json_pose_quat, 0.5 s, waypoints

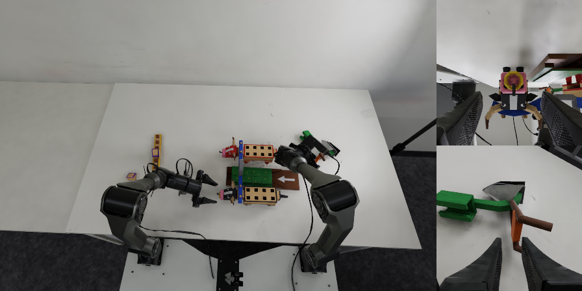R 377 -329 100, 34 -68 -65, -80 -57 18, 21. L 209 73 75, -4 -83 -55, 100 -5 0, 64. Camera -81 34 996, 48 3 -88, 4 -100 -1
{"right": {"position": [0.377, -0.329, 0.100], "rotation": [0.261, 0.823, -0.382, 0.329], "gripper": 0.021}, "left": {"position": [0.209, 0.073, 0.075], "rotation": [0.324, 0.638, 0.609, -0.343], "gripper": 0.064}}

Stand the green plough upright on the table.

{"right": {"position": [0.378, -0.341, 0.086], "rotation": [0.266, 0.816, -0.391, 0.332]}, "left": {"position": [0.210, 0.073, 0.075], "rotation": [0.325, 0.638, 0.609, -0.342]}}
